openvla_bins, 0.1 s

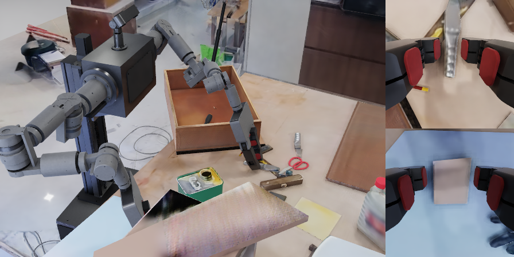R -154 417 1589, 24 77 59, 21 55 -81, 106. L 303 161 1990, 36 84 42, -34 53 -77, 52. Camera 1277, 0 -83 -56

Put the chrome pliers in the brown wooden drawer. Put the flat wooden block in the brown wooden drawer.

128 130 130 128 128 128 255 127 129 127 128 129 127 69
